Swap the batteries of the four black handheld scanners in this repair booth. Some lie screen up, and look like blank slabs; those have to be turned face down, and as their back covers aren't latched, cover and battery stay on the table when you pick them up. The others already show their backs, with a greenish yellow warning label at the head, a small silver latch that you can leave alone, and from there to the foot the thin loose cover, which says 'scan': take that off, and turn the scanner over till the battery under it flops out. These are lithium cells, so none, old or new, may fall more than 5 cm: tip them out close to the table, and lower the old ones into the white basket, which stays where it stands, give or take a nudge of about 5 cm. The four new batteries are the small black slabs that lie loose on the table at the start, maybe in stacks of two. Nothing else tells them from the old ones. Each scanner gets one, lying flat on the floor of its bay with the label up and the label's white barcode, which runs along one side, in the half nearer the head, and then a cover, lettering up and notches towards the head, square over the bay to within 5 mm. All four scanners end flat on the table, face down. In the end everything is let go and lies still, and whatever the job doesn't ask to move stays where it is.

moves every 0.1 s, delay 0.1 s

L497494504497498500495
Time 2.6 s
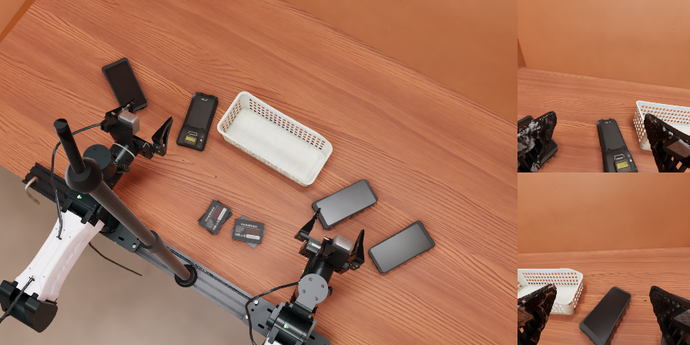C574 R545803313543509590590510457096 L441802376549508587587490452097

L494488509493495500495
L490489515488493501500
L488486518487491500500
L488493519484490500500
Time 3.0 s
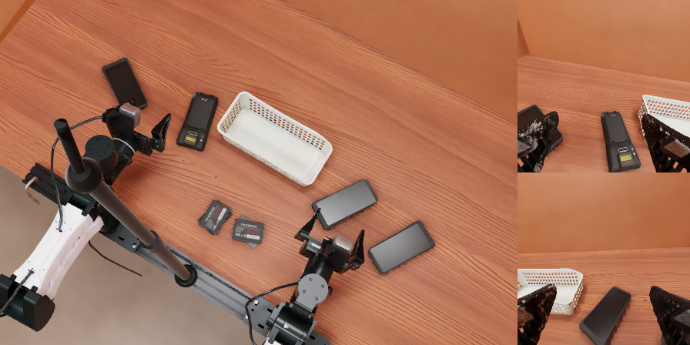C574 R545803313543509590590510457096 L439805379544522587590488457092

L489497519483490500500
L488496521484489499500
L487495522484488499500
L487496523484488499500
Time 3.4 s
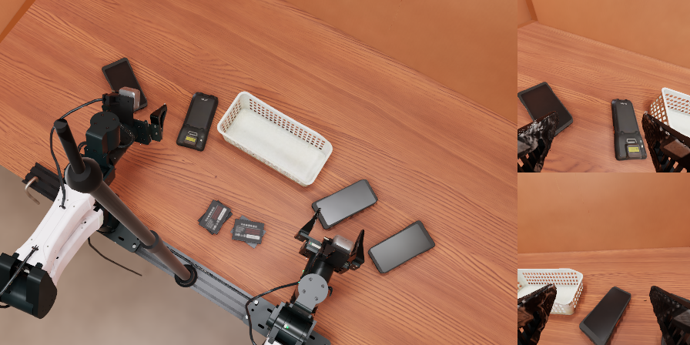C574 R545803313543509590590510457096 L435810384534545582594483470092

L487495524484488499500
L487495524485488498500
L487496525485488498500
L487496525485488498500
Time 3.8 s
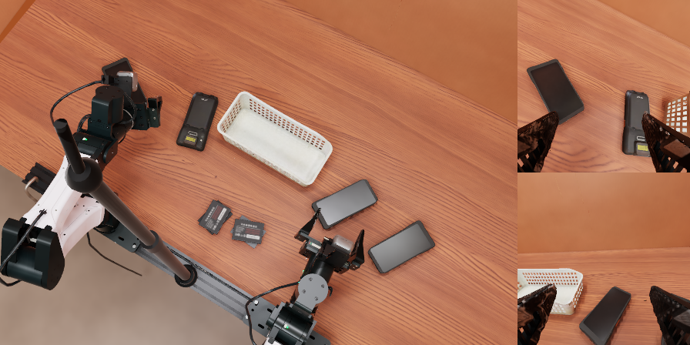C574 R545803313543509590590510457096 L430816389523567571597481487092

L488497525485488499500
L489497525485488499500
L489498526485487499500
L487499527485487499500
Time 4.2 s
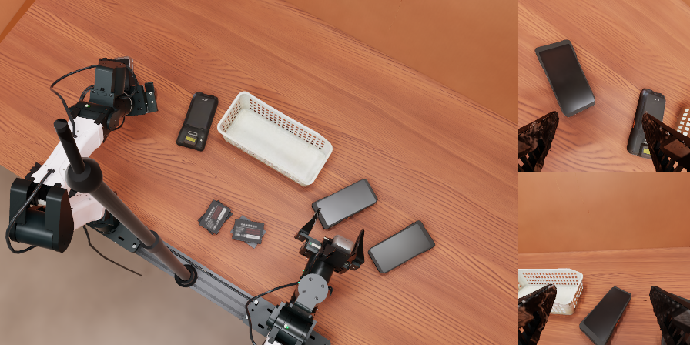C574 R545803313543509590590510457096 L426821394514583554598481504092

L486500527485486500500
L486501527485487500500
L486502527486487500500
L486503527486487501500
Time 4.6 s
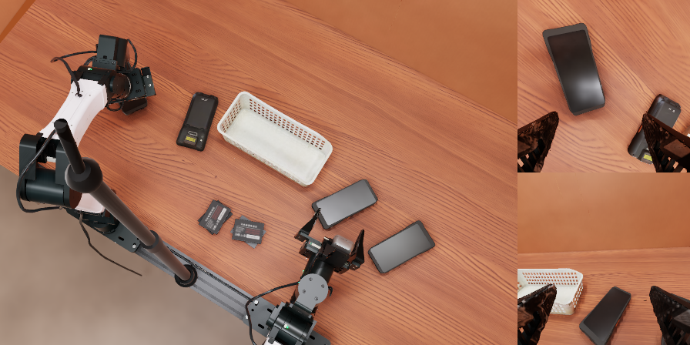C574 R545803313543509590590510457096 L422825399507594534597486520092

L486503526486487501500
L487502525488488501500
L487502523490489501500
L489500521492491502500
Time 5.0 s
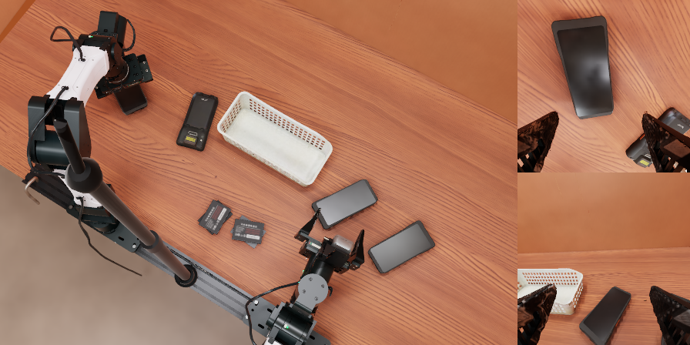C574 R545803313543509590590510457096 L419829404503599513594493533092

L491500519493492502500
L492500517496493502500
L492500515498494501500
L493501509499496501500
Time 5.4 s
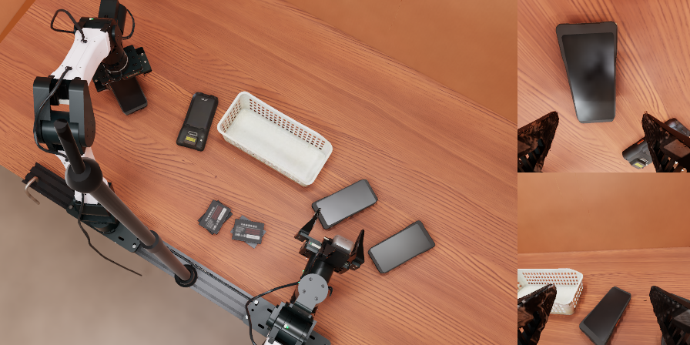C574 R545803313543509590590510457096 L417831407502600503592497540092

L495502505500497501500
L496503503500498501500
L496505500499498501500
L496507498498498502500
L496507498498498502500
L496509498
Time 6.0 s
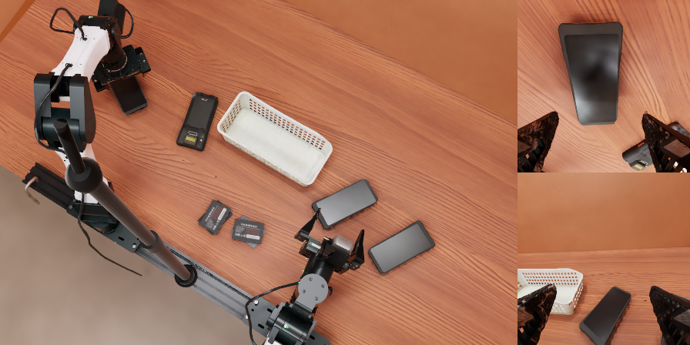C574 R545803313543509590590510457096 L416833407502600501591498541092

L496509499
L497508500
L497506501
L497504501
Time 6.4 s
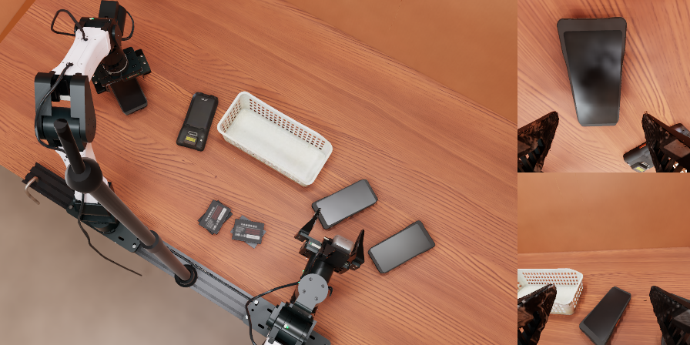C574 R545803313543509590590510457096 L416834407501600500591499542092

L497504501
L497504501
L497504501
L497503500
L498502500
hold
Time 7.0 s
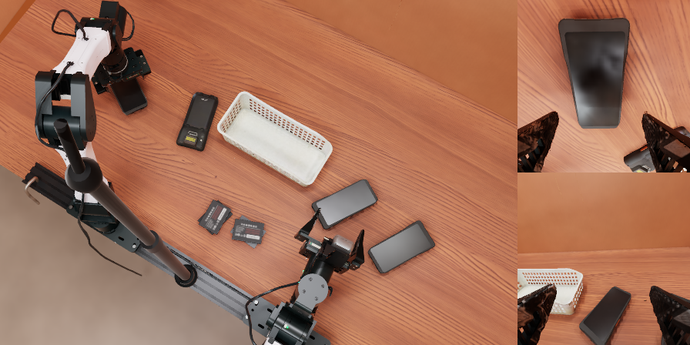C574 R545803313543509590590510457096 L416835407500600500591500542092

hold
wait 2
L498507498500498499500
L496515496500497499500
L497519495499497499500
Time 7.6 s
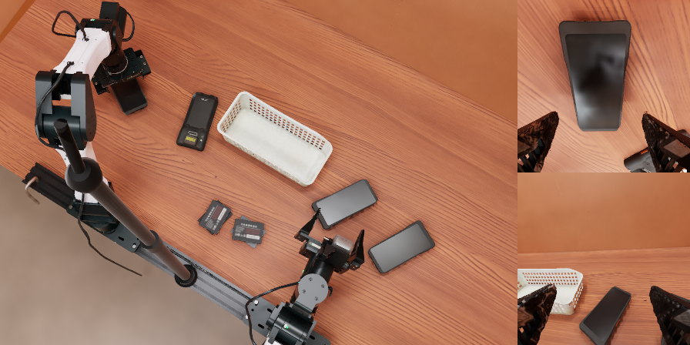C574 R545803313543509590590510457096 L415837407500600501590500543092

L499517496
L501514498
L501508499
L501506500
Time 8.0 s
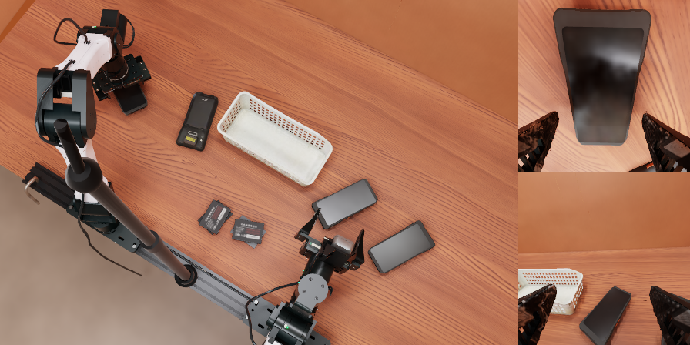C574 R545803313543509590590510457096 L414842406500600500589500545092

L501506500
L501508500
L501508499
L501507499
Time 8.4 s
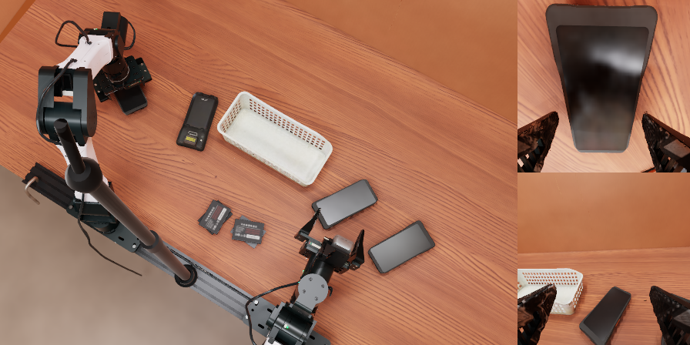C574 R545803313543509590590510457096 L414845406500600500589500545092

L501506500
L501504500
L501502499
hold
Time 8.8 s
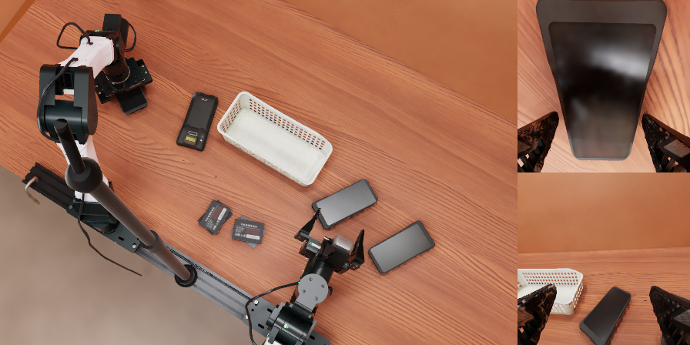C574 R545803313543509590590510457096 L414847406500600500589500545092

hold
hold
hold
L501499501500500499460
L501499501500500499460
